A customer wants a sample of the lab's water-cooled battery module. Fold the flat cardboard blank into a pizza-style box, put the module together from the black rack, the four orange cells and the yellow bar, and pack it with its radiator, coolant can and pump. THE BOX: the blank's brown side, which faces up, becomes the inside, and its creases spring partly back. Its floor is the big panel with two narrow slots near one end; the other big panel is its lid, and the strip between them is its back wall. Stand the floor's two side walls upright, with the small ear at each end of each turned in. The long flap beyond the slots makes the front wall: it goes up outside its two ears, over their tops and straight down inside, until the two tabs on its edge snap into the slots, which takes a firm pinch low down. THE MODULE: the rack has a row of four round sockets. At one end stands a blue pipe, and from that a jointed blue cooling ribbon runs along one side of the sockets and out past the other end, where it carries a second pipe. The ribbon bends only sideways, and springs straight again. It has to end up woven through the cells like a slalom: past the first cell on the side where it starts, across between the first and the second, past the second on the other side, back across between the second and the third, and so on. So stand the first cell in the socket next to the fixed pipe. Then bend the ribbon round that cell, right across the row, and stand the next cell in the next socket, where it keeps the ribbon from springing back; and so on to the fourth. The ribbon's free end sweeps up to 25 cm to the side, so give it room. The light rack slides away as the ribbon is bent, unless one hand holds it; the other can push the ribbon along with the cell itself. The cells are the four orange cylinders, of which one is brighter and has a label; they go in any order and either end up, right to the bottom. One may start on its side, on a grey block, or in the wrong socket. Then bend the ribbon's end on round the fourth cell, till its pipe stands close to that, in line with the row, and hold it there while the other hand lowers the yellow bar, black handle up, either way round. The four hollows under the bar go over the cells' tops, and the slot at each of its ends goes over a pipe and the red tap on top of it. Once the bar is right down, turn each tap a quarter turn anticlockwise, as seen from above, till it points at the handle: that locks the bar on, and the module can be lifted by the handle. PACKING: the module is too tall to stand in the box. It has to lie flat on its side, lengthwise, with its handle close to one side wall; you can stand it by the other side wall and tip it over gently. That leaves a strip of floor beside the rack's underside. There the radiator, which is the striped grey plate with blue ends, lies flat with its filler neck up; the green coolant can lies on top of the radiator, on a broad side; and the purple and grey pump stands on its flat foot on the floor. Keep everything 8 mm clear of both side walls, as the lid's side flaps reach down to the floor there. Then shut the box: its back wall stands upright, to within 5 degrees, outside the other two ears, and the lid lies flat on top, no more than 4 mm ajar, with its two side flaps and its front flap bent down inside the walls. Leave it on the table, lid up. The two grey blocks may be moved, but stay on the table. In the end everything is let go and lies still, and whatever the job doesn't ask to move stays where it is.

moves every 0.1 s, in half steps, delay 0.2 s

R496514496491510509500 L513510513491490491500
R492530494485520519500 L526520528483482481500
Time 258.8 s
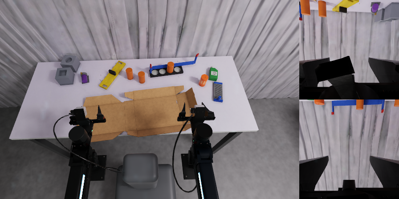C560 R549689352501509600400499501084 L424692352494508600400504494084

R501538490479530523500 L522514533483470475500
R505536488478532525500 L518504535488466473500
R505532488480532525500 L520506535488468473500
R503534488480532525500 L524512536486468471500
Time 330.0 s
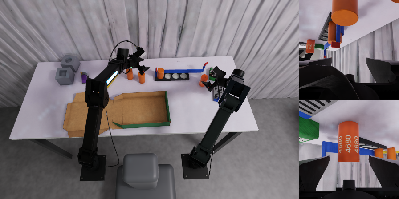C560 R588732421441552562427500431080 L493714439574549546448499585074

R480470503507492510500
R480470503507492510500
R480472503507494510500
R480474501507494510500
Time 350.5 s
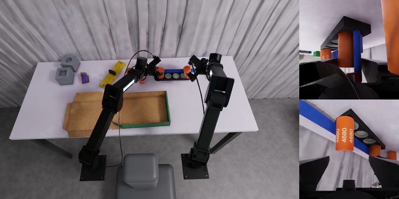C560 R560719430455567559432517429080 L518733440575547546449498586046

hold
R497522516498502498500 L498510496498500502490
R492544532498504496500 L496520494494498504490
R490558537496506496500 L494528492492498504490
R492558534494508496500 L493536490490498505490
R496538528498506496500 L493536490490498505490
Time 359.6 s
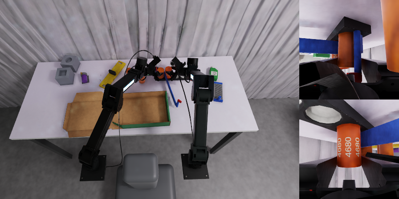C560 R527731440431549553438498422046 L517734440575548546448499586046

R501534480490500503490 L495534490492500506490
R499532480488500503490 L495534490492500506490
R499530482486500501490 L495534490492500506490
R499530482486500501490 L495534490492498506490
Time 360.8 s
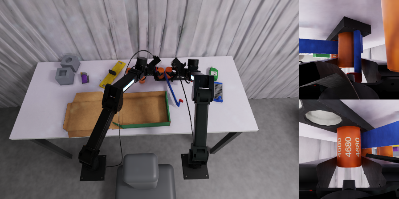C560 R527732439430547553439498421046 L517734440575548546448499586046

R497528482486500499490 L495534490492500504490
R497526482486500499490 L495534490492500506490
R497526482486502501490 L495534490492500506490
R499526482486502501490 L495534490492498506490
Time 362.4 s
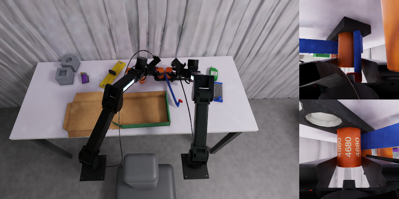C560 R527733439430547553439498421046 L517734440575548546448499586046

R497524482488500501490 L495534490492498506490
R497524482488500501490 L495534490492498506490
R497524482488500501490 L494534492492498506490
R497524482488500501490 L495534490492498506490
R497522484488500499490 L495534490492498506490
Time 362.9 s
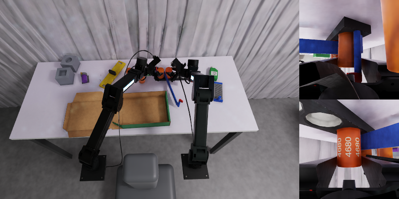C560 R527733439430547553439498421046 L517734440575548546448499586046

R499522484486500499490 L494534492492500506490
R497522484486500501490 L495534490492500506490
R497522482488500501490 L495534490492498504490
R497522484488500501490 L495534490492498504490
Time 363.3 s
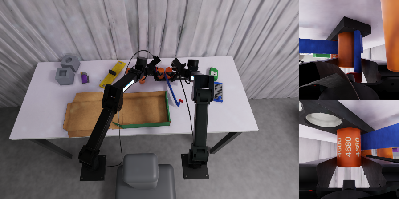C560 R527733439430547553439498421046 L517734440575548546448499586046

R497522484488500501490 L494534492492500506490
R497522484488500501490 L494534492492500506490
R497522484488500501490 L495534490492500506490
R497522484488500501490 L495534490492498504490
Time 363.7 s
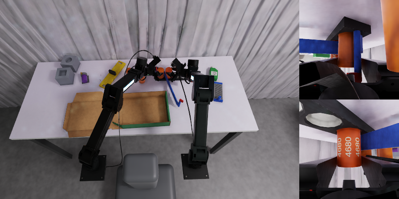C560 R527733439430547553439498421046 L517734440575548546448499586046

R497522484488502501490 L495534490492498504490
R497522484488500501490 L495534490492498506490
R497522484488500501490 L495534490492498506490
R497520484488500499490 L495534490492500506490
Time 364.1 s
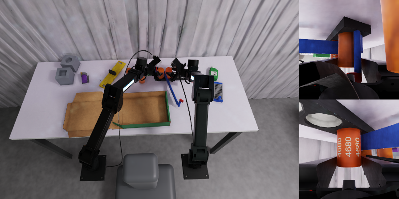C560 R528733439430547554438498421046 L517734440575548546448499586046

R497520484488500499490 L494534492492500506490
R497522484488500501490 L495534490492500506490
R497522484488500501490 L495534490492498504490
R497520484488500501490 L495534490492498504490
R497520484488500501490 L495534490492500506490
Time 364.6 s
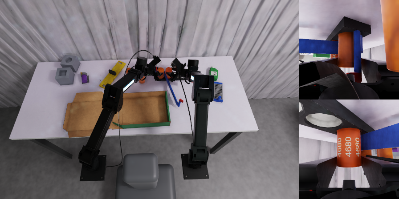C560 R528733439430547553439498421046 L517734440575548546448499586046

R497520484488500501490 L494534492492500506490
R497520484488500501490 L495534490492500506490
R497522484488500501490 L495534490492500506490
R497520484488500501490 L495534490492498506490
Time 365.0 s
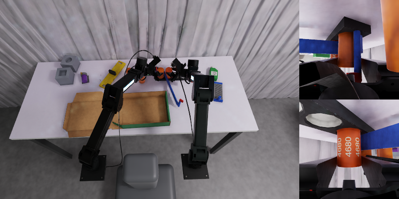C560 R528733439430547553439498421046 L517734440575548546448499586046

R497520486488500499490 L495534490492498506490
R498508494496500500516 L496520494496500504525
R502496504502500500516 L500504500500500502525
R502494504502500500513 L502502498500500500521
R503482514510500499500 L506486502504502496505
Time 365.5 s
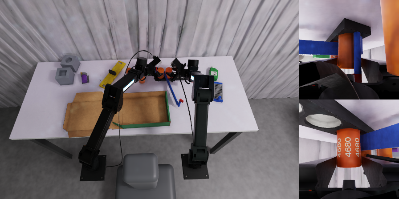C560 R527734438430548552439496421053 L517735439574550546448499585057

R513472509510500499500 L500462500506504492500
R522464501510500497500 L492448498508504493500
R537444486510502497500 L475422488511506491500
R547426479510502497500 L459402485513506489500
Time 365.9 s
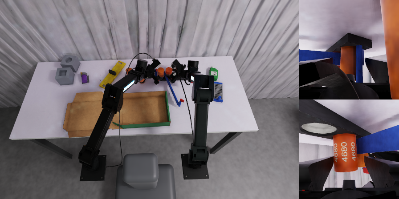C560 R528735437429549551439493421061 L515740437571555544446502584070

R517418485510508495500 L446408497515506489500
R484420493510512495500 L441424506515506491500
R462428500508512493500 L445442507512506493500
R456440503508516493500 L445446509513506491500
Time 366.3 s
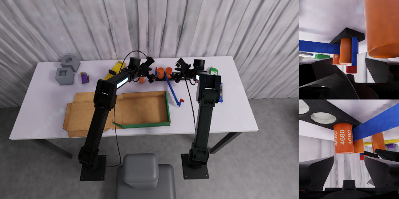C560 R532725431430549552437493423061 L504730434571554545445502584070

R456452503506522492500 L443444511513508491500
R448456503506524492500 L443444513513508491500
R469462512508518494500 L465450510510508493500
R467468512510520495506 L465452510510508493500
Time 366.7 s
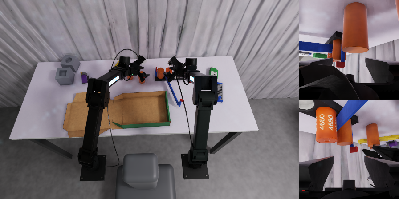C560 R521718427436553556431493428061 L490727435571554546445501583070

R458474505508524494506 L457450507510508493500
R438470502508526493500 L441442512512508493500
R457466509510518497500 L459448514514506493500
R465470512510520497500 L463452510512506493500
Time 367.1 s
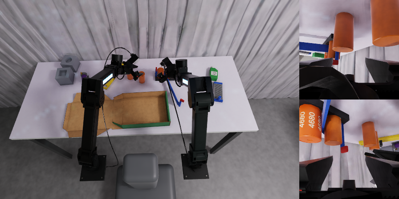C560 R511718424445557560424494436066 L480725435571554545445502583070

R461474510508526494500 L459450510512508493500
R444470505508526494500 L445446511512508493500
R455468507510518499500 L455450513512506493500
R475474513510518499500 L477452511512508493500
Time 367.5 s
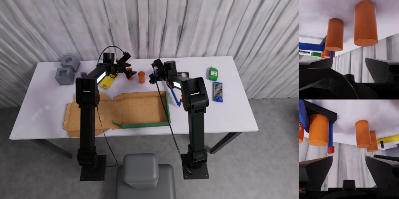C560 R500718422454561564417495444066 L469722436571554546445502583070

R481480515510518499500 L492454507512510493500
R477482515510516499500 L490458507512508493500
R477482513510512499500 L488464507510506493500
R487480517512512499500 L492464507510506495500
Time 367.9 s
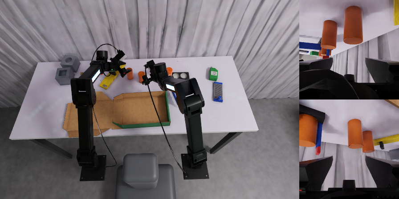C560 R493719420460563566413497451066 L462719437571553546445501583070

R491478517512512501500 L498464508512506493500
R491478517512510501500 L500468508512506493500
R489476519512510501500 L500466508512506493500
R489476519512510501500 L498464508512506493500
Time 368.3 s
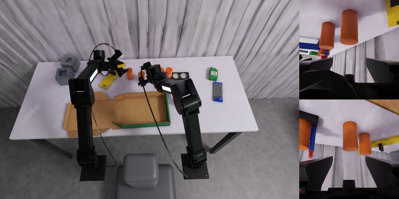C560 R489721419463564567411497454066 L459719438571553547444501583070

R489476517512510501500 L498464508510506493500
R495474518512508501500 L502464508510506495500
R501472520512506501500 L507468508512508495500
R505472522512504501500 L508472506510506493500
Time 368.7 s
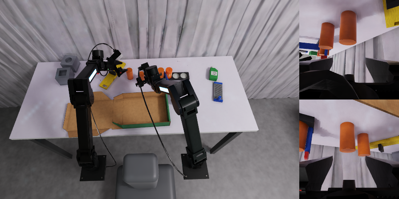C560 R487722418466564568410498457066 L457718438571553547444501583070

R505472520512504501500 L510472507510506493500
R505472520512504501500 L510470507510506493500
R505474520512504503500 L510468507510506493500
R503472520512504503500 L508468506510506493500
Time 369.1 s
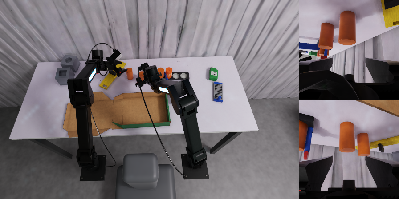C560 R487722419466564569410498457066 L457718438571553546444501583070

R503472520512504501500 L508468506510506493500
R503474518512504501500 L510468507510506493500
R503474518510504501500 L509468509512506493500
R503474518510504501500 L507468508512506493500
R503472518512504503500 L507468508512506493500
R501472518512504503500 L510468507510506493500
R501472520512504501500 L510468507510506493500
R503472520512504501500 L508470506510506493500
R503472518512504501500 L508468506510506493500
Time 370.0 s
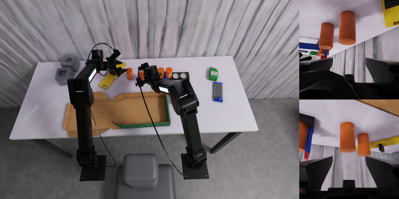C560 R487722419466564569410498457066 L457718438571553546444501583070

R503472518512504503500 L510468507510506493500
R503474518512504503500 L509470509510506493500
R501472518512504501500 L507470508512506493500
R503472520512504501500 L508470506512506493500
R503472520512504501500 L508468506510506493500
R501472518512504503500 L509466509512506493500
R503472518512504503500 L509466509512506493500
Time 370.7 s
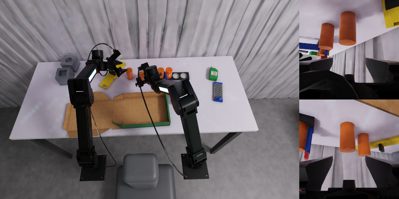C560 R487722419466564569410498457066 L457719438571553546445501583070

R503472520512504501500 L507466508512506493500
R503472520512504501500 L508468506510506493500
R501472518512504501500 L508468506510506493500
R503472518512504503500 L508468506510506495500
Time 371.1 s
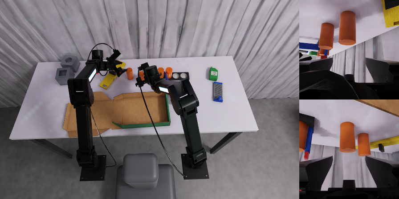C560 R487722419466564569410498457066 L457718438571553546445501583070

R503472520512504503500 L507466508512506495500
R503472520512504501500 L507468508512506493500
R503472520512504501500 L507468508512506493500
R503472520512504501500 L507468508512506493500
R503472518512504501500 L507468508510506493500
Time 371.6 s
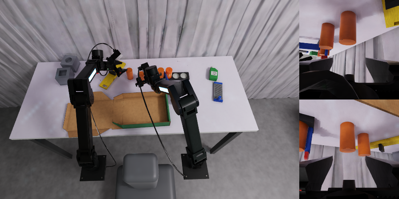C560 R487722419466564569410498457066 L457718438571553546445501583070

R503472518512504501500 L509468509510506493500
R503472518512504503500 L510468507510506493500
R503472518512504501500 L508470506510506493500
R501472520512504501500 L508470506510504493500
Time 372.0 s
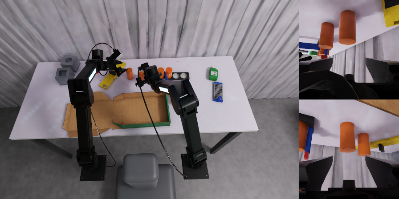C560 R487722419466564569410498457066 L457718438571553546445501583070

R494488538514506503508 L508470506510506493500
R489504553516506503508 L508468506512506495500
R493500544514506501500 L507466508512506495500
R493492542516506501505 L507468508512504493500
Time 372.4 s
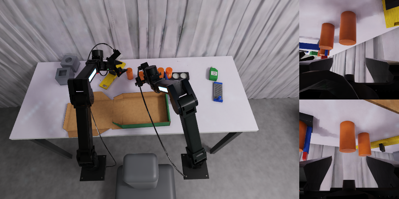C560 R486724421466564569410498457071 L457719438571553546445501583070

R489486549518506503505 L507466508512504493500
R491494546516506503500 L507466508512504493500
R496486534514506503500 L507462510512506495500
R496478534514506503500 L507462508512506495500
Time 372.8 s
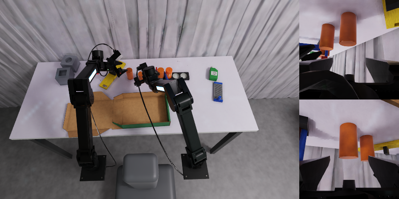C560 R483730426467563571409499458078 L457719438571553546445501583070

R496476536516506503500 L507464508512506495500
R496482534514504501500 L508468506510504493500
R496482532514504501500 L507468508510504493500
R498476528512504501500 L507466508512506495500
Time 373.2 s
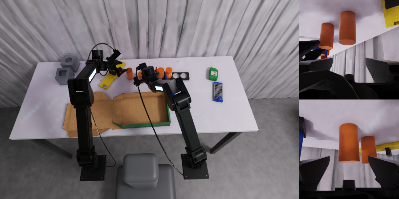C560 R482732429467561572409499459078 L457719438571553546445501583070

R498478526512506501500 L507464508512506495500
R498480528512506501500 L507466508512506495500
R498482528512504501500 L507466508512504493500
R501478524512504501500 L507466508512504493500
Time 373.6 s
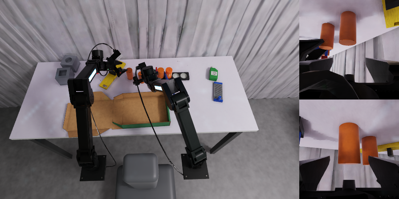C560 R482733430467561572409499459078 L457719438571553546445501583070

R501474522512504501500 L507466508512504495500
R503472520512504503500 L507462510512506495500
R503474518510504501500 L507462510512506495500
R503474518510504501500 L507464508512506495500
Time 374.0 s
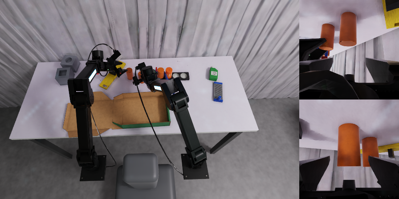C560 R481734431467561572409499459078 L457719438571553546445501583070

R503474518510504501500 L508470506510504493500
R503474520512504503500 L507470508510504493500
R503472518512504503500 L507466508510506495500
R503472520512504503500 L507464508512506495500
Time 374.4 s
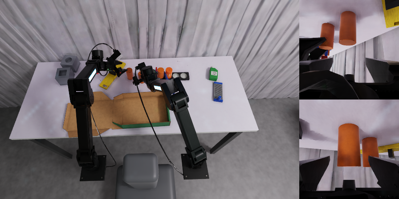C560 R481734431467561572409499459078 L457719438571553546445501583070

R503472520512504501500 L507468508512506493500
R505472518512504501500 L507470508510504493500
R503472518512504501500 L507468508512504493500
R503472518512504503500 L508470506510506495500
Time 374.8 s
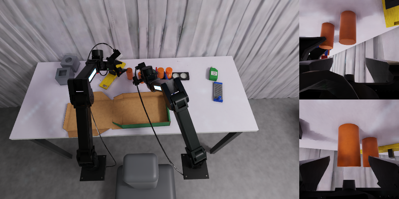C560 R481734431467561572409499459078 L457718438571553546445501583070

R503472518512504503500 L507466508512506495500
R503472518512504501500 L507466508512506495500
R503472518512504501500 L507468508512504493500
R503472518512504501500 L507468508512504493500
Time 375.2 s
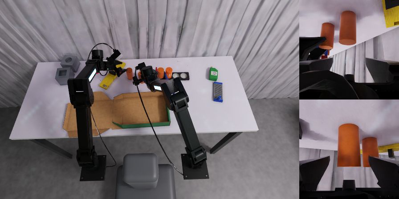C560 R481734431467561572409499459078 L457718438571553546445501583070

R503472518512504503500 L507466508512506493500
R503472518512504501500 L507462510512506495500
R503472518512504501500 L507462508512506495500
R503472518510504501500 L507466508510506495500
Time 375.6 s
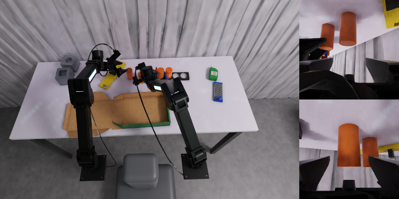C560 R481734431467561572409499459078 L457719438571553546445501583070

R503472518512504501500 L507468508510504493500
R503472518512504503500 L507470508512504493500
R503472520512504503500 L508470506512504493500
R503472520512504501500 L507466508512506495500
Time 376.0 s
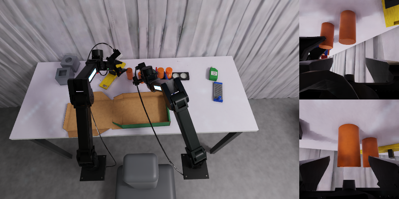C560 R481734431467561572409499459078 L457718438571553546445501583070

R503472520512504501500 L507462510512506495500
R503472518512504503500 L507462510512506495500
R503474518510504501500 L508468506510506493500
R503474518510504501500 L508468506510504493500
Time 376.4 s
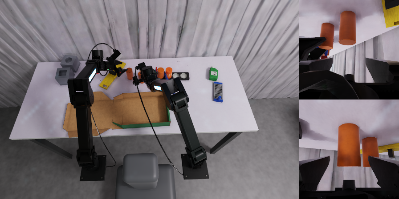C560 R481734431467561572409499459078 L457718438571553546445501583070

R503474518512504501500 L507468508510504493500
R503474518512504503500 L507466508512506495500
R503472518512504503500 L507464508512506495500
R503474518512504501500 L507466508512506493500
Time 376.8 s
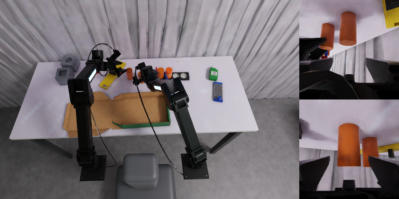C560 R481734431467561572409499459078 L457719438571553546445501583070

R505474518512504501500 L507468508512504493500
R503474518510504501500 L507466508512504493500
R503474518510504501500 L507464508510506495500
R503474518512504501500 L507462510512506495500
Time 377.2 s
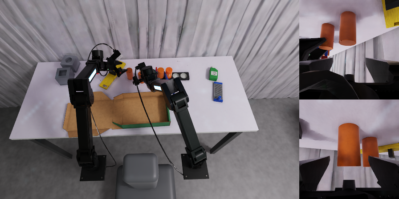C560 R481734431467561572409499459078 L457719438571553546445501583070

R503474518512504503500 L507466508512504495500
R503472518512504503500 L508470506510504493500
R503474518512504501500 L507468508512506493500
R503474518512504501500 L507464510512506495500
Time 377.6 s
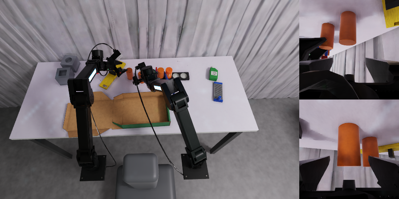C560 R481734432467561572409499459078 L457719438571553546445502583070

R503474518510504501500 L507462510512506495500
R503474518512504501500 L507466508512504493500
R503474518512504501500 L508470506510504493500
R503474518512504503500 L507468508510504493500
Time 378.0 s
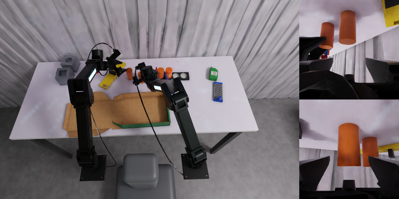C560 R481734432467561572409499459078 L457718438571553546445501583070

R503474518512504503500 L507464510512506495500
R503474518512504501500 L507464510512506495500
R505474518510504501500 L507466508512506495500
R503474518510504501500 L508470506510506495500
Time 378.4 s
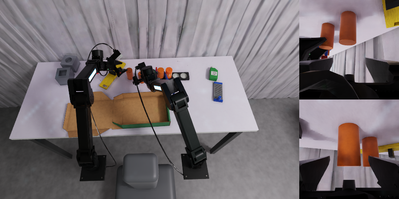C560 R481734432467561572409499459078 L457718438571553546445501583070

R503474518510504501500 L508470506510504493500
R503474518512504503500 L507470508510504493500
R503474518512504503500 L507468508512504493500
R503474518512504501500 L507466510512506495500
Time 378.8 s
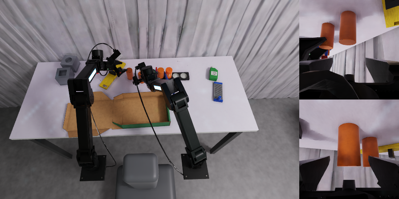C560 R481734432467561572409499459078 L457719438571553546445501583070

R505474518512504501500 L507466508512506495500
R503474518512504501500 L507466508512506495500
R503474518510504501500 L507470508510504493500
R503476520512504501460 L507470508510504493500
